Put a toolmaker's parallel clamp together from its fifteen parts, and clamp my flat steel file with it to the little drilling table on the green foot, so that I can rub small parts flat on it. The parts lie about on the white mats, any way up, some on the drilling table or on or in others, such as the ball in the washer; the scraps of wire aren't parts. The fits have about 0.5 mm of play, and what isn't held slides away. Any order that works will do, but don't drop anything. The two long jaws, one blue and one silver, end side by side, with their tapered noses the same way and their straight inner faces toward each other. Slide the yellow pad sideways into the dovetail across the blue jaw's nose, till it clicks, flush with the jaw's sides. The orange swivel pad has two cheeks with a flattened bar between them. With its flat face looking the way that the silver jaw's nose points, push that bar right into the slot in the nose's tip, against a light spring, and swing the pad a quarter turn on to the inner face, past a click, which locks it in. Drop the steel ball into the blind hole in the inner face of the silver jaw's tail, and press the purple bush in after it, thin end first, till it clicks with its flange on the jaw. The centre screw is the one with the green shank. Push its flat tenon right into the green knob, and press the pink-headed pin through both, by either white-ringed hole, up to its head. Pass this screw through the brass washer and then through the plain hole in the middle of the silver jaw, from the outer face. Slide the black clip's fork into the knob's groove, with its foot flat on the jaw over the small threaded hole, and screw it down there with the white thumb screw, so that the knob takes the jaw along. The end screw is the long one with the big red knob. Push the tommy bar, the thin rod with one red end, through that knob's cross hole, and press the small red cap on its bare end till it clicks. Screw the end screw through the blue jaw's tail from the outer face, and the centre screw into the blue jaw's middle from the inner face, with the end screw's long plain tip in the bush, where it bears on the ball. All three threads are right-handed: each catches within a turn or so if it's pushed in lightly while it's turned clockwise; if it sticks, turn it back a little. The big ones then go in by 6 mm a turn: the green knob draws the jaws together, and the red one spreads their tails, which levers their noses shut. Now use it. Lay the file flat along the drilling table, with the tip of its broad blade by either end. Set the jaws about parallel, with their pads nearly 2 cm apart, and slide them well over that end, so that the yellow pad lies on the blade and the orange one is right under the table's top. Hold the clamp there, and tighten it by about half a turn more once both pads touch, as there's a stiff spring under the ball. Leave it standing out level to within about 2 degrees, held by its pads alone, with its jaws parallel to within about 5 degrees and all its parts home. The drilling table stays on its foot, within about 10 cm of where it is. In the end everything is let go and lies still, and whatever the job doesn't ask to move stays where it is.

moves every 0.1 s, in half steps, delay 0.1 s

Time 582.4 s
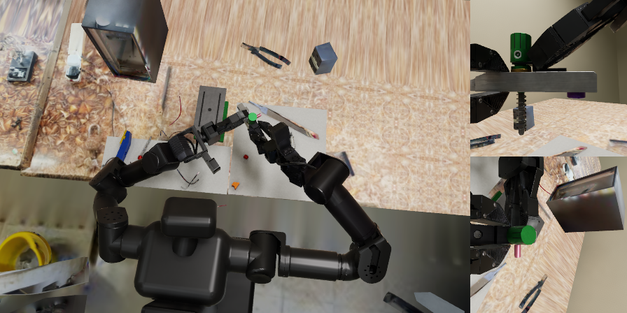C574 R516789361457553573587504549027e593771252 L511795374587503549495600504026e383834315

R499500504
hold
hold
hold
hold
R502500500
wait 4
R502500498500500500514
R502500498500500500509
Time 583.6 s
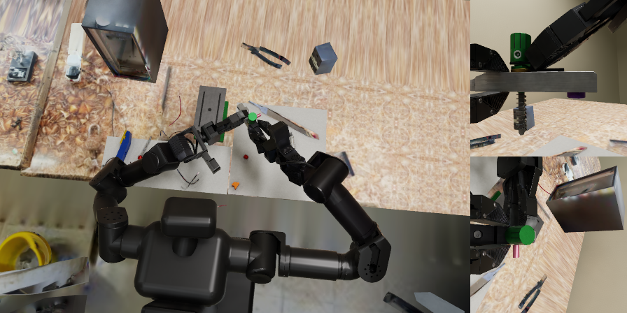C574 R516789361457553573587504549028e593770252 L510795374587503549495600504026e383834315

R500500500500500500507
hold
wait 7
R520476468
R541452436
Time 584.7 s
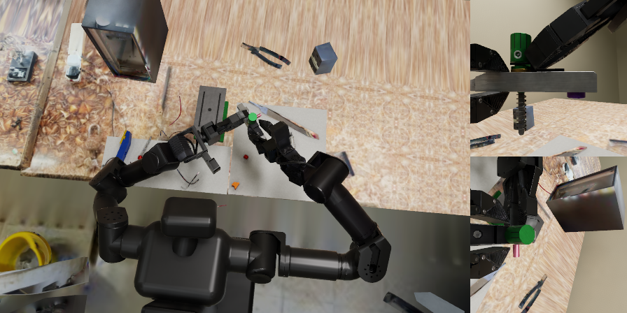C574 R516789360457554572587504549035e593771252 L511795374587503549495600504026e383834315

R545446457501500504505
R535464483500500508505
R527482490496500509500
R527486490496500509500
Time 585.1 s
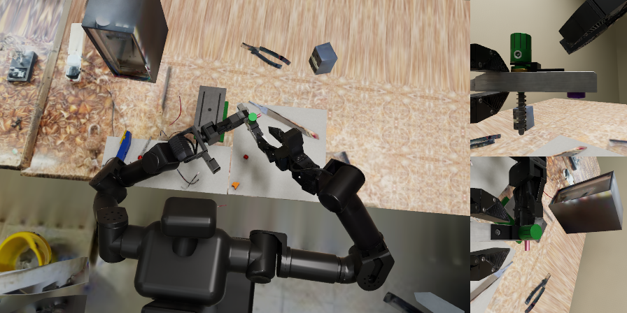C574 R523782352455554571587508549039e594776248 L511795374587503549495600504026e383834315

R528486492496500509500
R528486492496500509500
R525486491496500507500
R522498493496502507500
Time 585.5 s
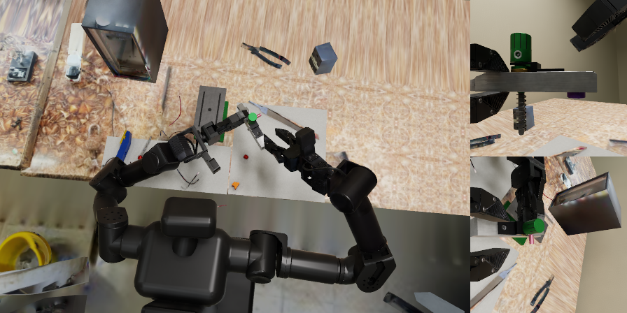C574 R529781350451554568586515549040e594778247 L511795374587503549495600504026e383834315

R523508497497502505500
R525514498497502505500
R526516496497502505500
R526518496495502505500
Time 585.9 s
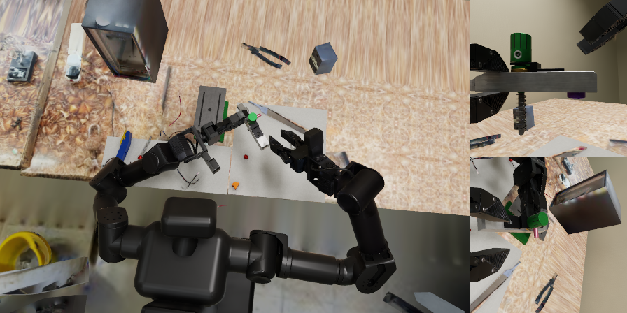C574 R533782349450554568586519548040e594781246 L511795374587503549495600504026e383834315

R525518498495502505500
R525518498497502505500
R519514496
R517516498
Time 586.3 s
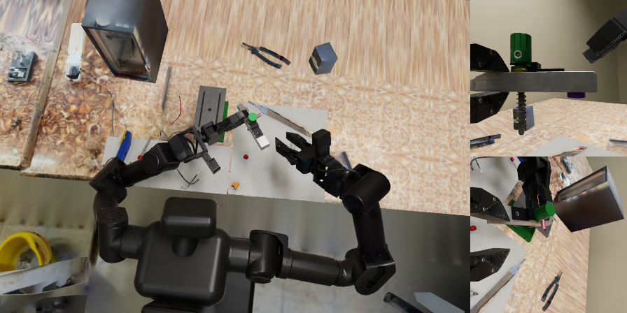C574 R538786349449554567586522547040e594784245 L511795374587503549495600504026e383834315

R517520498498502500500
R517522498
R517524498498502500500
R517524498500504502500
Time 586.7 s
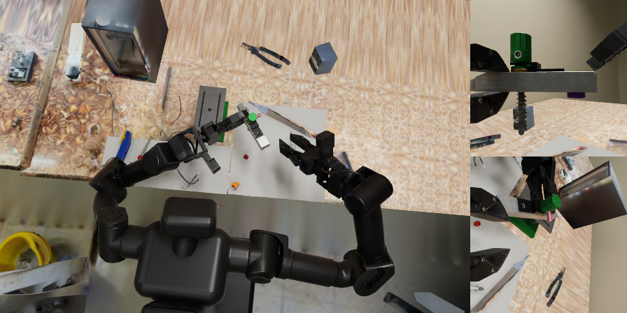C574 R542790348451555567586522545040e593787244 L511795374587503549495600504026e383834315

R517524498
R515526495498502502500e496512481
R511520496e498504483
R513522497498504498500
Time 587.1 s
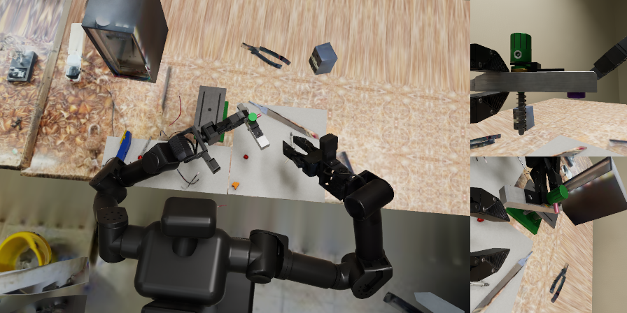C574 R545794348451555568587523543040e592791241 L511795374587503549495600504026e383834315

R513526499
R515526499502504498500
R511528496
R511526498500504498500
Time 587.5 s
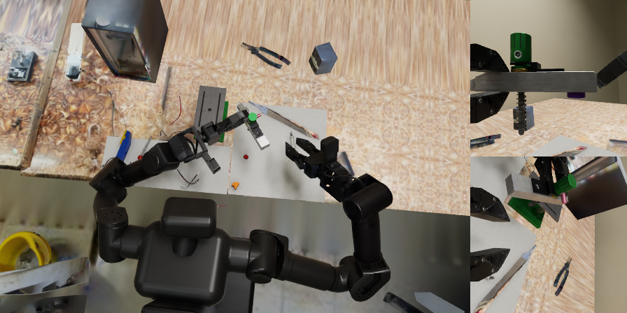C574 R548799348454556569589522541040e592794239 L511795374587503549495600504026e383834315

R513526499e495510478
R513528499500504498500e493510476
R511526496
R509524498500504498500
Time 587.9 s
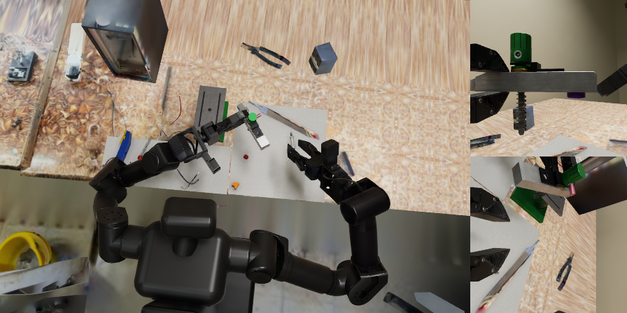C574 R551804348457556571590520539040e590797236 L511795374587503549495600504026e383834315

R508524500502504498500
R511530498500504498500
R509530498500504498500e491512477
R508530500502504498500e489510475
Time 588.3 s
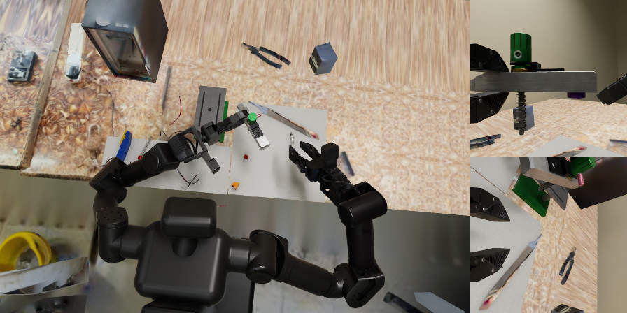C574 R553809349460556573591518536040e589801233 L511795374587503549495600504026e383834315

R509532498500506498500
R509532496500506498500
R507524497
R504524499500504498500
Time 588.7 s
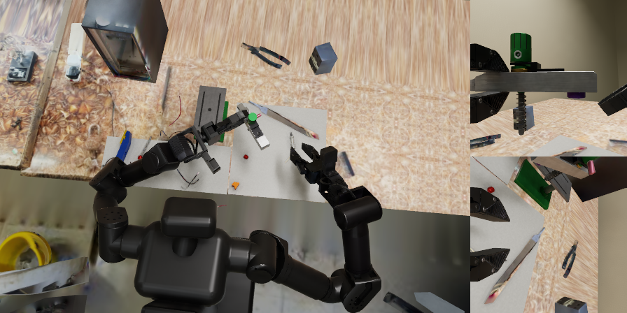C574 R555814349464556575593516533040e587804229 L511795374587503549495600504026e383834315

R506526501503504497500
R506532499503504497500
R505532497502506498500
R504532499
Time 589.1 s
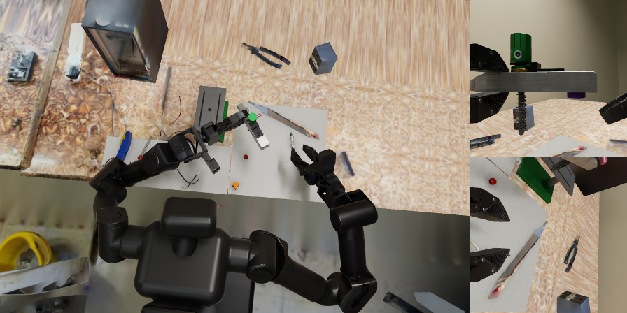C574 R557819349468555577595512530040e585807227 L511795374587503549495600504026e383834315

R506532499500504498500
R504530499501506496500
R502524498
R502526500502504498500
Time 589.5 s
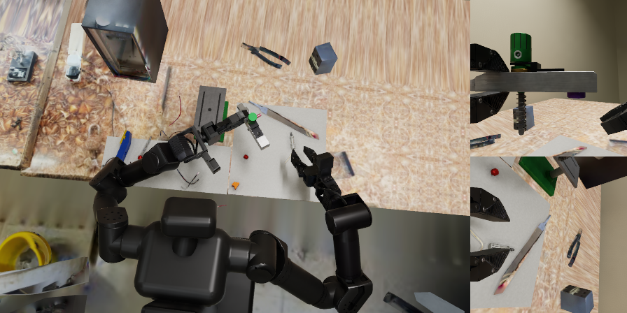C574 R559825350472555579596510527040e582811224 L511795374587503549495600504026e383834315

R504528501502506498500
R498534498502506498500
R502532500503506497500
R500534500502504498500e486508480
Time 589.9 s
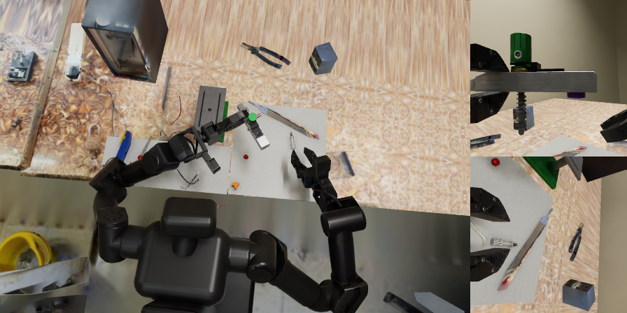C574 R560830350477553581597507523040e579814221 L511795374587503549495600504026e383834315

R502532500502504498500
R500534498500504498500
R498526498500504498500
R498524500500504498500
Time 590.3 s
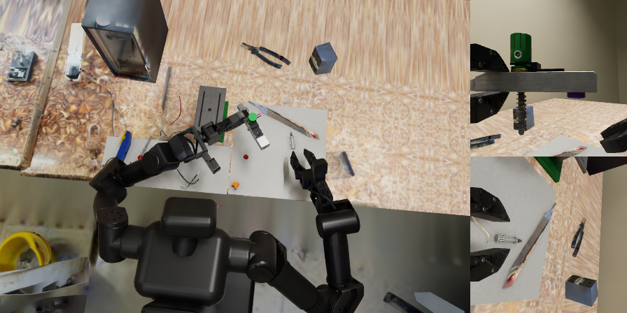C574 R561836351481552583598504520040e576816218 L511795374587503549495600504026e383834315

R500522502502504498500
R498522502
R496520501500504500500
R498518502
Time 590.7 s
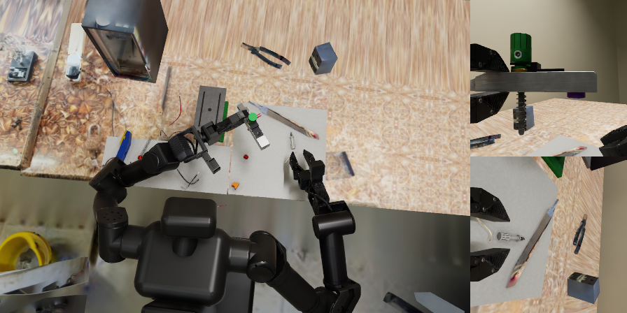C574 R561840352484551584598503517040e574817216 L511795374587503549495600504026e383834315

R498516502
R500514502502502500500
R500514500
R500514500500502500500
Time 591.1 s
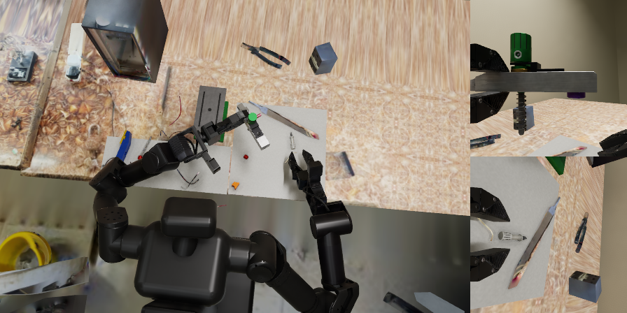C574 R561842352485551585599502516040e573818216 L511795374587503549495600504026e383834315

R502512500
R500512500500502498500
R502512498
R498510500500502500500
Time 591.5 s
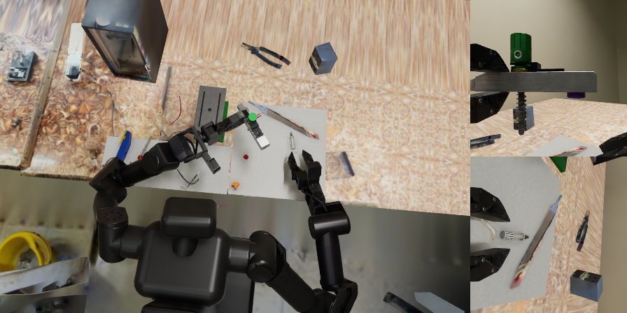C574 R561844353487551585599501515040e573819216 L511795374587503549495600504026e383834315

R498510500
R500508500502502500500
R500508500
R498512500500502500500
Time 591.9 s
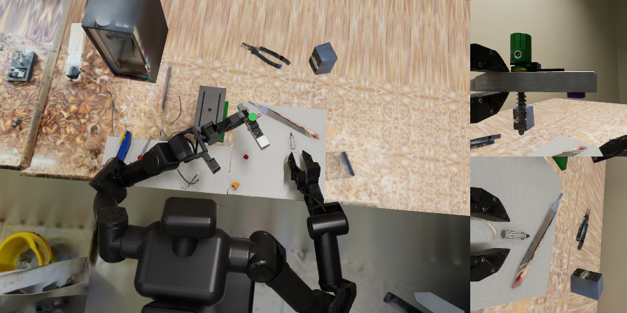C574 R561846353488550586599500514040e572819215 L511795374587503549495600504026e383834315

R500512500
R500510500
R500508500
R500504500
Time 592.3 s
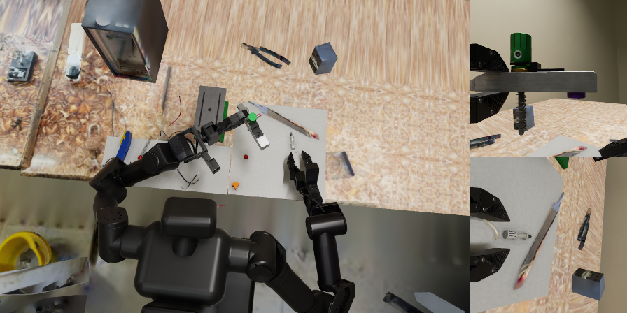C574 R561847353489550586599500513040e571820215 L511795374587503549495600504026e383834315

hold
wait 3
R500506508500504500493
R498510516500506500493
R492512519500502500495
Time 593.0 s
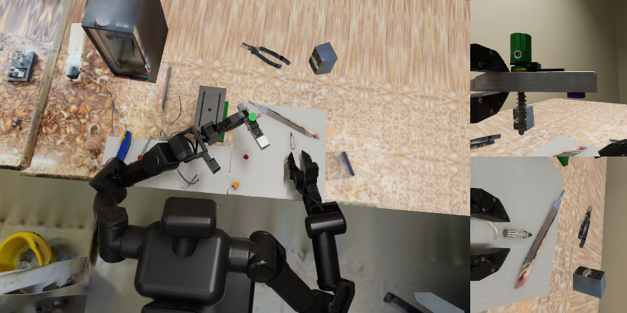C574 R561848354491550586599500511037e572821216 L511795374587503549495600504026e383834315

R494510517
R497506512
R498504510500502500500
R497506512
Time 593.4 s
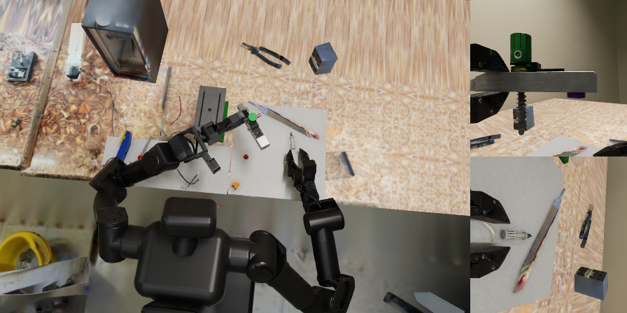C574 R560850357491550586600500510034e573822219 L511795374587503549495600504026e383834315

R495506513498502500500
R497506512
R495504511
R498504510
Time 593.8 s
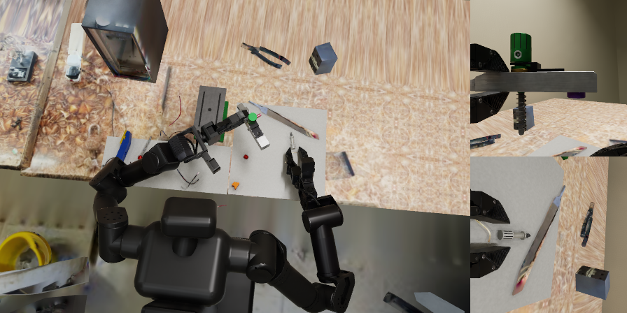C574 R560852359493551586600500508034e573823221 L511795374587503549495600504026e383834315

R498502510500502500500
R498502508
R497504505
R499504506
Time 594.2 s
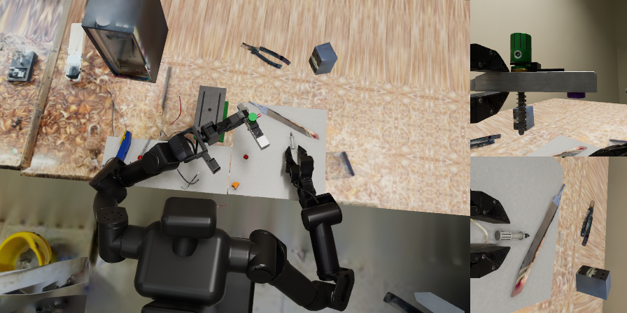C574 R559852361493551586600500507034e574823223 L511795374587503549495600504026e383834315

R500504508
R500502508
R500502508
R498502508
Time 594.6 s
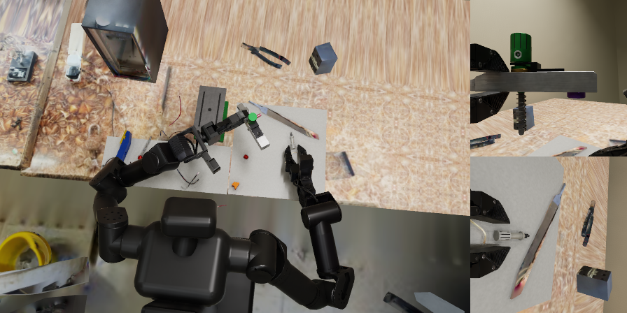C574 R559853362493551586600500507034e574824224 L511795374587503549495600504026e383834315

R498504508
R500504508
R500504508
R501502506
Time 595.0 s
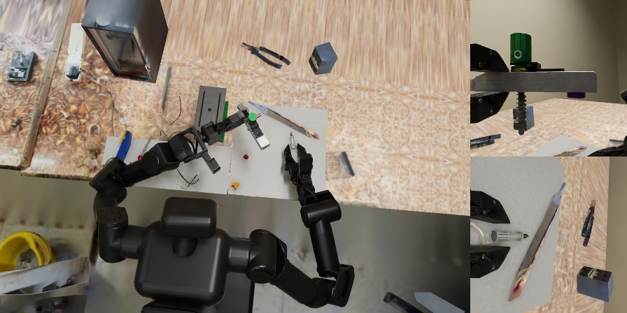C574 R559854363493551586600500507034e575824225 L511795374587503549495600504026e383834315

hold
hold
hold
hold
R500498500500500500466
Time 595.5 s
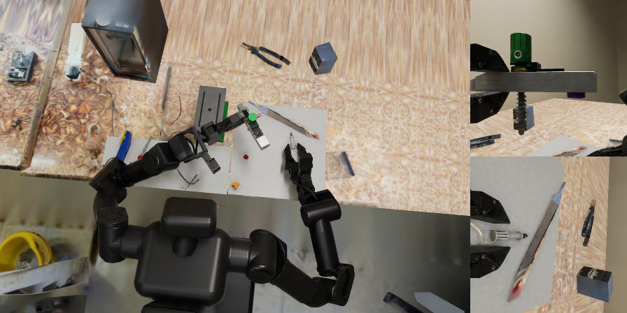C574 R559854364493551586600500507034e575824226 L511795374587503549495600504026e383834315

R500498500500500500466
R500500500500500500476
R500498500500500500484
R500498500500500500484
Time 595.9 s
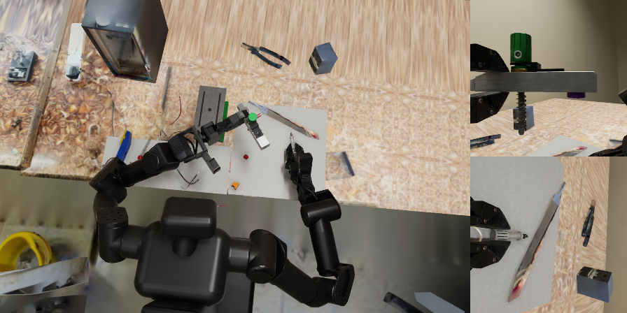C574 R559854364493551586600500507016e575824226 L511795374587503549495600504026e383834315

R500498500500500500484
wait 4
R500488500
R500476500
R500466502
R502466502
R502466502
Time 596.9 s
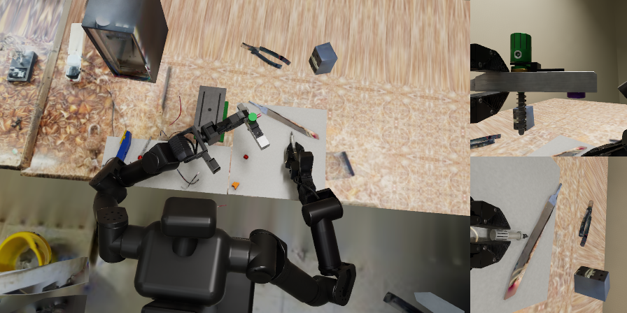C574 R559850364493551586600501507016e576823227 L511795374587503549495600504026e383834315

R502468502
R500478502
R497482495
R491480488
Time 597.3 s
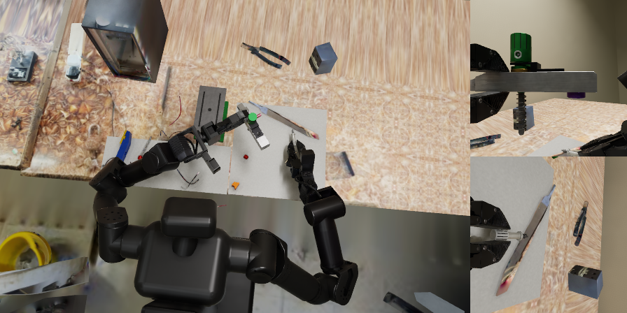C574 R559845364493551586600500507016e577823228 L511795374587503549495600504026e383834315

R489478483
R489478483
R489480483
R492486488
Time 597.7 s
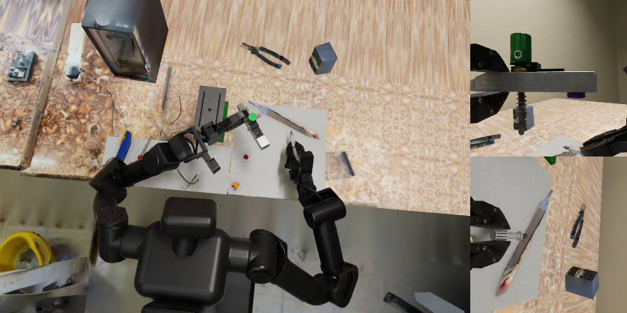C574 R557841361493551586600500508016e577822228 L511795374587503549495600504026e383834315

R502486490499496496490
R510480492498492491490
R514474493498490489490
R514476491498490489490
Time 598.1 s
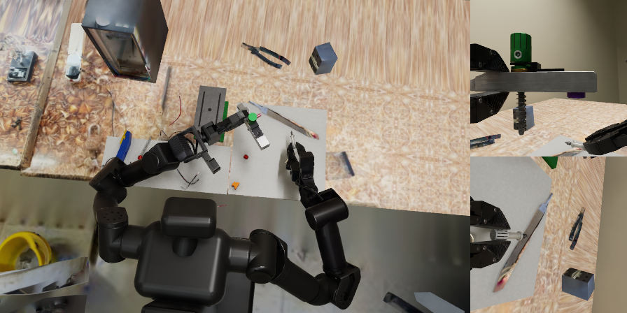C574 R557837359492552585599497511016e578820227 L511795374587503549495600504026e383834315

R517478489499492487490
R512484492500494492490
R510484494498492491490
R510482492496490489490
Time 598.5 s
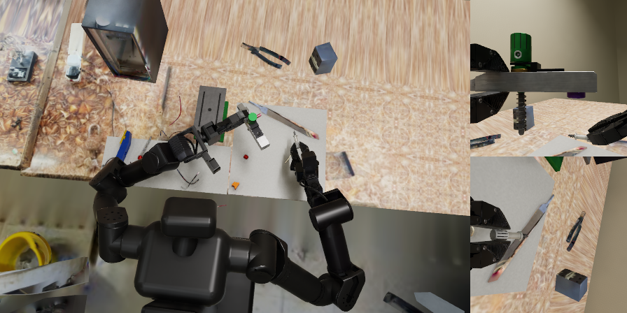C574 R559832357490553584598490518016e580816227 L511795374587503549495600504026e383834315

R514474491497488487490
R513476489499488487490
R512482492498492489490
R506484491496492491490
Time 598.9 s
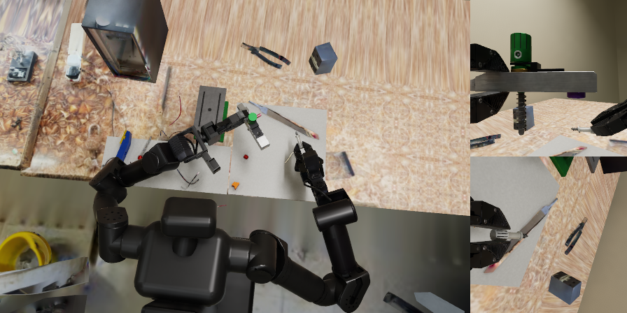C574 R562828356488555583595482525016e583811227 L511795374587503549495600504026e383834315

R506478491497488487490
R512474491497486485490
R509476490497486487490
R509476490497488485490
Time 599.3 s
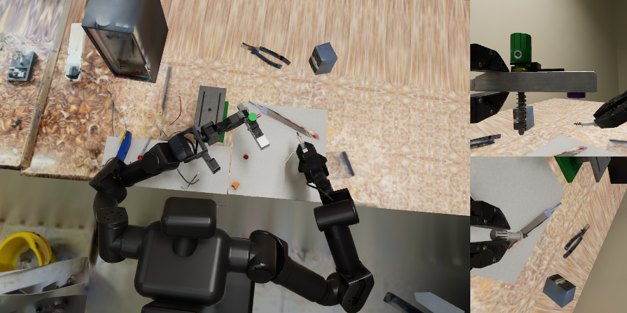C574 R563823354486558580590475534016e585807228 L511795374587503549495600504026e383834315

R505476489497486485490
R503476488497486485490
R504480491497488487490
R502480490497486487490
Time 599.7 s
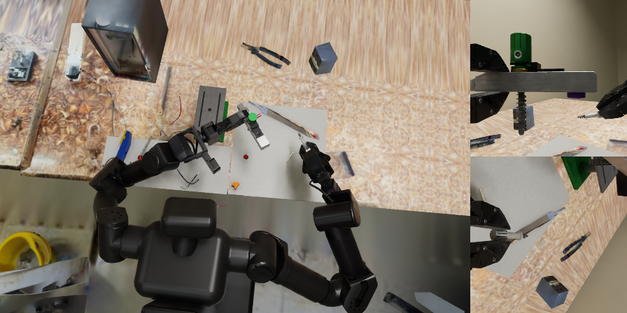C574 R564818352485561578584466543016e587802227 L511795374587503549495600504026e383834315

R502476490495486485490
R502476490496486483490
R502482492499488487490
R500484492496488489490
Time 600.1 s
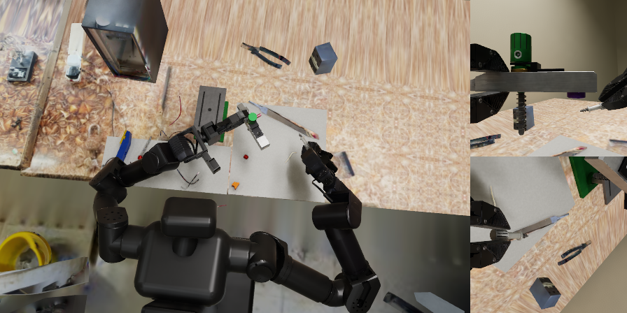C574 R565812350484564575575458552016e588797228 L511795374587503549495600504026e383834315

R499482487495486485490
R500474490496482483490
R499486494496488489490
R499486494498490489490
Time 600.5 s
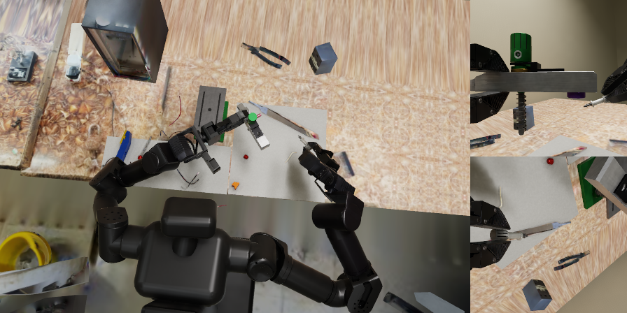C574 R565808348483568572564453560016e589794228 L511795374587503549495600504026e383834315

R496482489497486485490
R496478489496484481490
R492478490494482480490
R490478490494480480490
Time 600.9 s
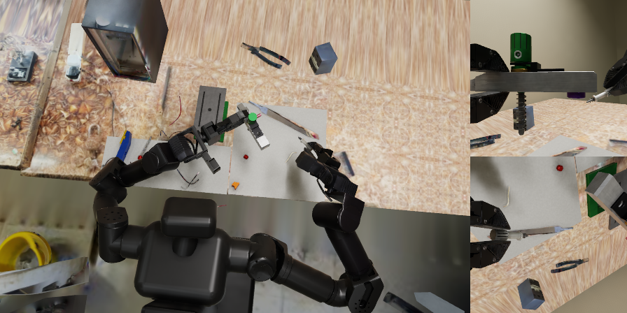C574 R564804346484571568552447567016e590791228 L511795374587503549495600504026e383834315

R494478492496482483490
R494480492496484483490
R490478491496482481490
R488480491498484483490
